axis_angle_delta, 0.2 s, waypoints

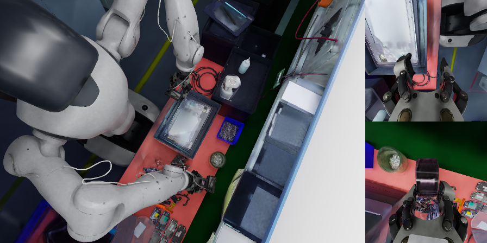R 525 -80 130, 52 15 -84, 27 -96 0, 52. L 228 250 230, -1 -38 -93, -100 2 1, 66. Camera 417 -51 1098, -11 21 -97, 88 47 0

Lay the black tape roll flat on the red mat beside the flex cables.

right position: 0.1 -0.1 0.2; rotation: 0.62 -0.59 -0.53 0.3; gripper: 2.5
left position: 0.0 0.0 0.0; gripper: 6.6
